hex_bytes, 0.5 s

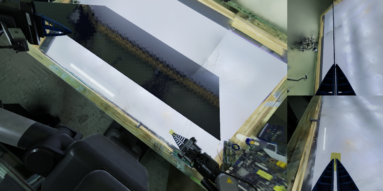R 94 703 -203, -65 56 51, 61 -1 79, 5. L -295 379 222, 82 58 2, -44 65 -62, 3. Camera 714, -11 99 2, 99 11 0

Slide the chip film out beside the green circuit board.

6AB81461E800800800F50800800800800800800FFF
